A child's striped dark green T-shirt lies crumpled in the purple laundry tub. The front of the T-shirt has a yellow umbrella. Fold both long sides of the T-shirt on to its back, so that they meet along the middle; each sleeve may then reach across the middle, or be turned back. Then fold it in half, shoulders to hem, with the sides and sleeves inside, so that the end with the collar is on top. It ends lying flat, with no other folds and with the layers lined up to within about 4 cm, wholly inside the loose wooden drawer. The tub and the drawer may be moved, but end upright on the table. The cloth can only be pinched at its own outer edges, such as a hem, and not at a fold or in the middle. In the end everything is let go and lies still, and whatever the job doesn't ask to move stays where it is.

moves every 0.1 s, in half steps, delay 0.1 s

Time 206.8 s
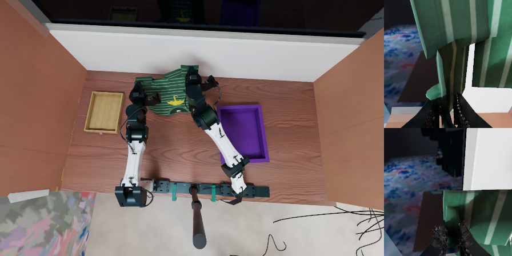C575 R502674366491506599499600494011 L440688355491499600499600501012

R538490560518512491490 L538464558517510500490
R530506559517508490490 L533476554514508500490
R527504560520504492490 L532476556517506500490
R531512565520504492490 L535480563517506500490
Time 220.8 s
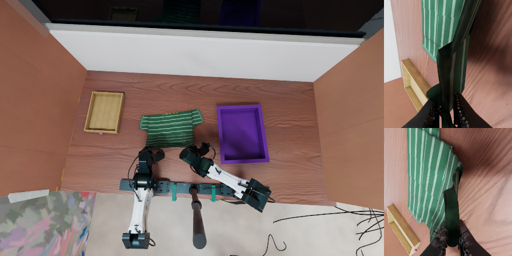C575 R498760293475576560533565432011 L435762292480564574514577438012

R491394605519526501490 L499384579522508503490
R489396611516526501490 L498382581522508503490
R489396614517526504490 L497380583522508503490
R491394615517524504490 L495380581522508503490
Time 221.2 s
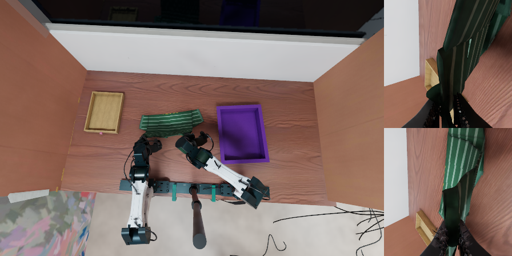C575 R494743307479569569523572434011 L432747304479556580512583445012

R493394612516518501490 L498378581522508503490
R494394610517514500490 L502378582522508503490
R508390605527512499490 L512372578529510503490
R518386600533512498490 L519372574534512504490
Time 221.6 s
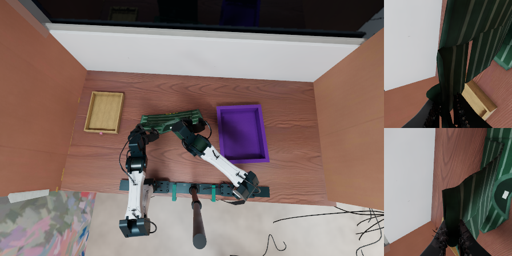C575 R491725323482563576513578439011 L431732316479549585510587452012

R531382592538512497490 L531372568535516505490
R538378589542514495490 L538374565535518505490
R546378585543516493490 L549372563535520505490
R549380584542516492490 L552374562535520505490
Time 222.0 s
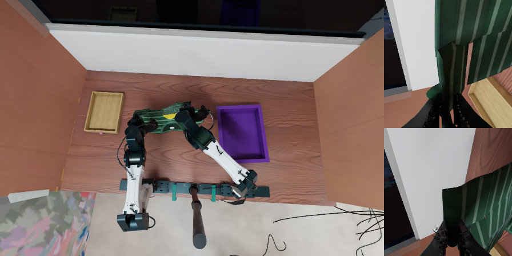C575 R494705336482545588505589455011 L432714327481533592506594468012

R555386575540518491490 L555374557535520505490
R559390565538520490490 L557376554534520504490
R565396550538520490490 L565378547532520503490
R569398540537522489490 L567378544529520503490
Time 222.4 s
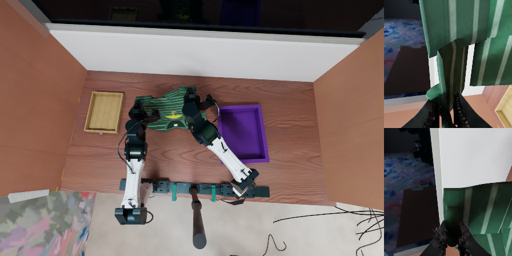C575 R500686346488523597500597477011 L439698336487516598502599484012

R573402531535522488490 L569380540529520503490
R578392524537522489490 L568378539530520502490
R563416514526518491490 L551410525522516500490
R545444505516512491490 L534442511513510502490
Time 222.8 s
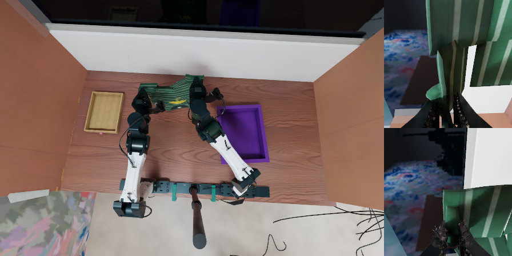C575 R508673351496505600500600495011 L447682343495503600501600497012

R530460499509508494490 L522464503509508501490
R526464498507508497490 L520470502507508500490
R526468498507508497490 L518470502507506500490
R526466498506506499490 L518470502507506500490
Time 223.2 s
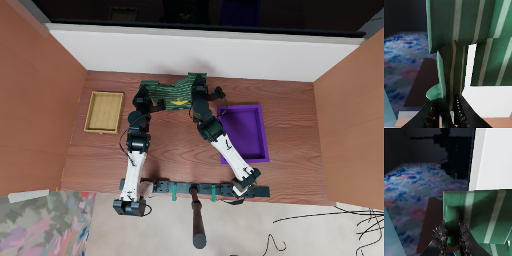C575 R509671352498502600503600498011 L449680344496501600500600499012

R523472499506506499490 L516476501507506500490
R516478499 L510484500504504501490
R508490498 L507492500
R503494499 L504496501
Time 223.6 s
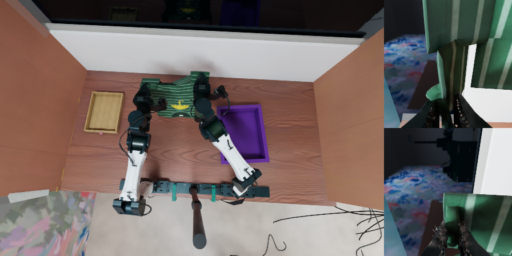C575 R512668352501500600503600500011 L450677344498498600500600502012

R501496498
hold
hold
hold
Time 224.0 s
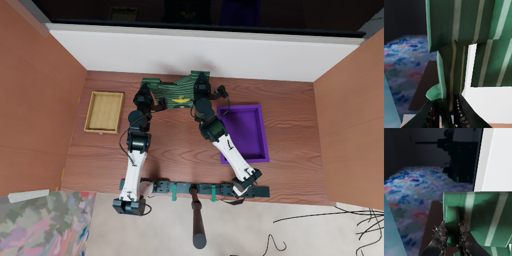C575 R512667352501500600504600500011 L451676344499498600500600502012

hold
hold
hold
hold
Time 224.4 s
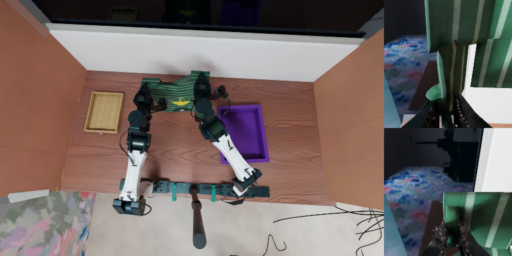C575 R512667352501499600503600501011 L451676344499498600500600502012

hold
hold
hold
hold
